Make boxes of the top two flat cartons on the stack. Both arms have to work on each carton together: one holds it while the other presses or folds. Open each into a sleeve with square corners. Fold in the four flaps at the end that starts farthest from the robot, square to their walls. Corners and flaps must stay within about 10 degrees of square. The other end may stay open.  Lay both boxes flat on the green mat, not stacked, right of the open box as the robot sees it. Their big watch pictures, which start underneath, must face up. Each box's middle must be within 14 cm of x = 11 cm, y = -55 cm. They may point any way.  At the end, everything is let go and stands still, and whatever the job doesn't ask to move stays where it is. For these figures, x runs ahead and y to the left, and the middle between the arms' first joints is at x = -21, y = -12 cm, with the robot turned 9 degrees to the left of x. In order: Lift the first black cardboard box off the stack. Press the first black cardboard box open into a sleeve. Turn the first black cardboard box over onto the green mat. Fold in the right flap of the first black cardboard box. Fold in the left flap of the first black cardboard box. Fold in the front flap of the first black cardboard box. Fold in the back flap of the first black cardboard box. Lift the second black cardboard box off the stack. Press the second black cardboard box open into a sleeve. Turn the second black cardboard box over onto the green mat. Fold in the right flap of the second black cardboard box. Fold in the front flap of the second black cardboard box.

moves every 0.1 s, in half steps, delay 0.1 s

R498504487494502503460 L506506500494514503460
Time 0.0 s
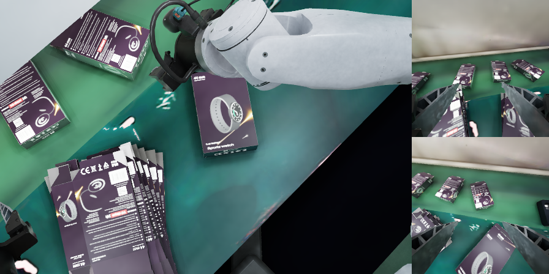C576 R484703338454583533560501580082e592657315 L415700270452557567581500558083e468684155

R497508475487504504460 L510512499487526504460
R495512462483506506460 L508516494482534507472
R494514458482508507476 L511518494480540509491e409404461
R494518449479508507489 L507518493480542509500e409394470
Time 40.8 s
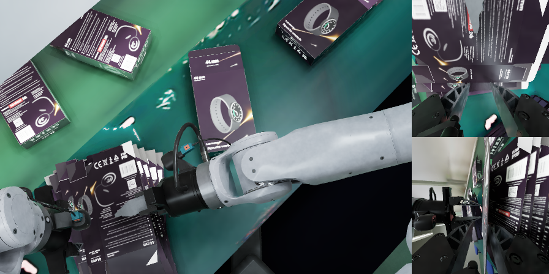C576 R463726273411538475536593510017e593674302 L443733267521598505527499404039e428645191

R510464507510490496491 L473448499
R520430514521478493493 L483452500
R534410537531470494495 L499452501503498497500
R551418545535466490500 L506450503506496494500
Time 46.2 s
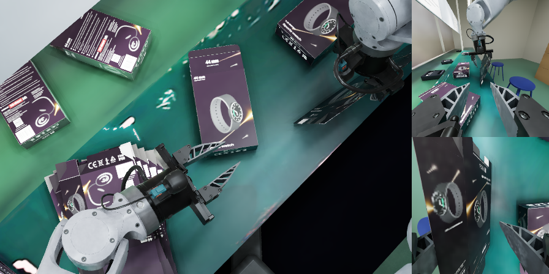C576 R569730334507599490443512581070e616621306 L511711298580520557558500419039e442672190

R499508499
R499508499
R499508499
R499512499
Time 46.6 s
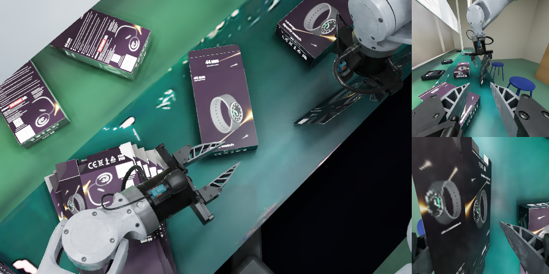C576 R569731334508599490443513581071e616622307 L511711298580520557558500419039e442672190

R497516500
R496520501503498503500
R497518500503498503500
R497518500504500504500
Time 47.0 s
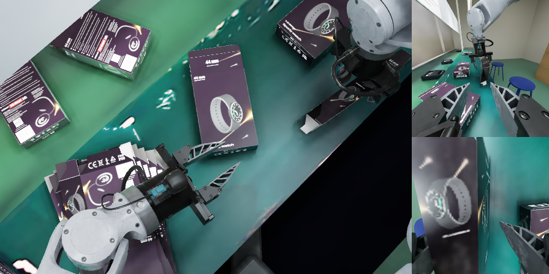C576 R569734335507599492442510581071e616623307 L511711298580520557558500419039e442672190

R496518501506500506500
R497514500506498506500
R497508500506498506500
R499504501507500504500
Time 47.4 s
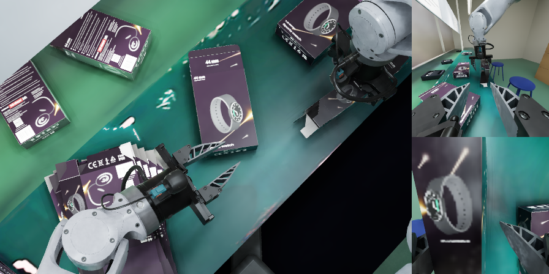C576 R567737336502600497442504581071e616622307 L511711298580520557558500419039e442672190

R499500501507500504500
R503500494
R508500491
R508502489
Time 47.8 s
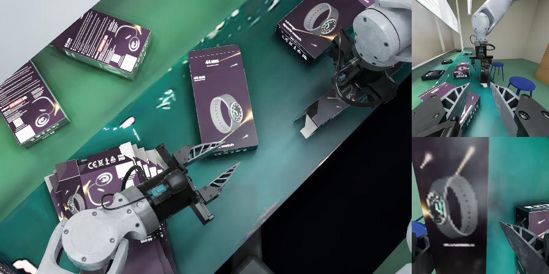C576 R568738336500600500442500582071e616621306 L511711298580520557558500419039e442672190

R507502490
R507500490
R507500490
R506500491
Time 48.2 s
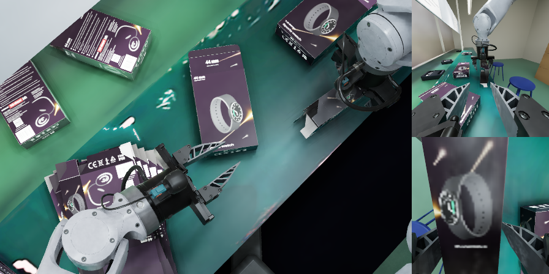C576 R569738334500600500442500582071e616619306 L511711298580520557558500419039e442672190

R503500494
hold
hold
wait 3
R500500500500500500460 L511506506500500500494
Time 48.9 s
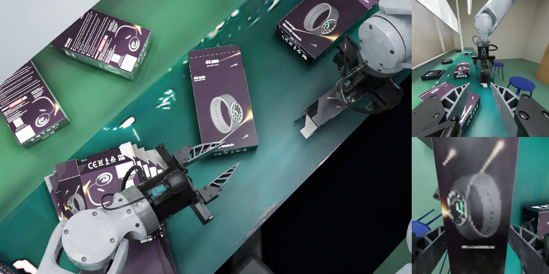C576 R569738333500600500442500581071e616619306 L511711298580520557558500419039e442672191

R500498500500500500460 L521512513500500500494
R500498500500500500460 L531518517500500500488
R500500497500500500460 L537522520500500500488
R501484499500500500460 L541522521500500500488
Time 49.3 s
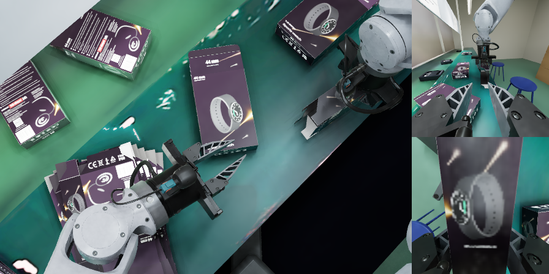C576 R569738333500600500442500581041e617618305 L516714301579520557558500419024e444674194

R500468500500500500460 L544524521500500500488
R493446501 L545526522500502500489
R484432502 L545526522499502499491
R480430503 L537520520499500501493
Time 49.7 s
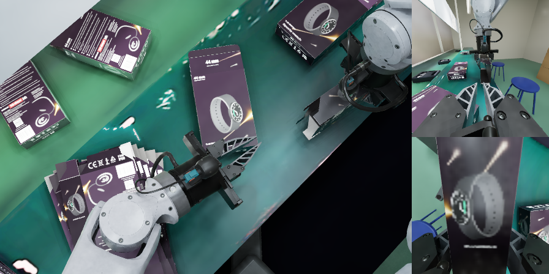C576 R568729332500600499442501581041e617613304 L525718306580519557558500419006e449678200

R480440503 L530516513499500501495
R482452502 L521514510
R484462502 L517514508
R486470503 L514510506
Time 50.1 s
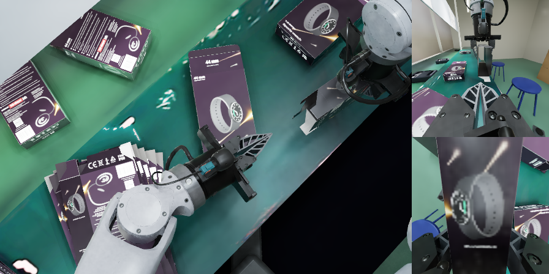C576 R565719331500600499442501581041e618608301 L529721309580520557558500419000e452680203

R487474502 L513508504
R490478501 L510508504
R493482501 L509506503
R494486503 L509506503
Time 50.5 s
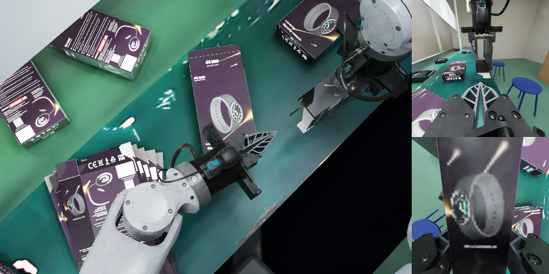C576 R563715331500600499442501581041e618606300 L531721309580520557558500419000e453680205

R494488503 L506506503
R493488501 L506506503
R493488501 L507506501
R494488503 L507506501
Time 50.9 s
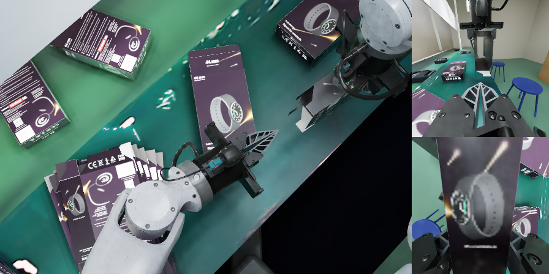C576 R562713330500600499442501581041e618605300 L532722310580520557558500419000e454680205

R497490503 L504504501
R497494503 L503504500
R499496501
hold
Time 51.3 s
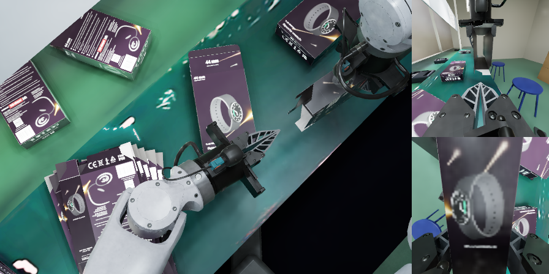C576 R562712330500600500442500581041e618605300 L532722310580520557558500419000e454681206

hold
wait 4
L528502511
L555502521
L548500514
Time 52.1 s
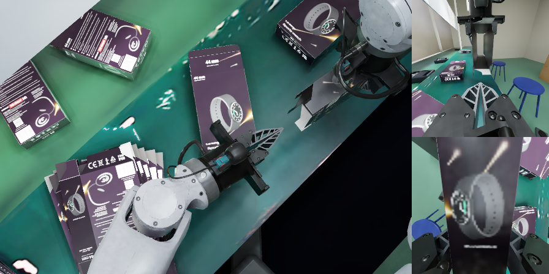C576 R562712331500600500442500581041e618605300 L538723312579520557558500419000e456681207

L520486506
L503476503
L504460507
L503456511
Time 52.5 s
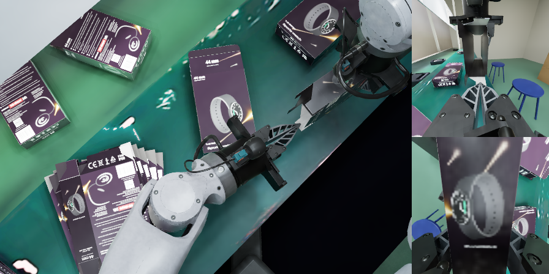C576 R562712331500600500442500581041e618605300 L541719313580521556558500418000e458682210

L510460515
L516470518
L517480517
L514488514
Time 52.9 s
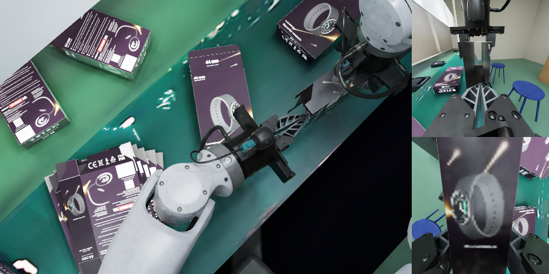C576 R562712331500600500442500581041e618605300 L544713316580520557558500418000e458681211

L504494510
L500496506
L474486489
L452474475
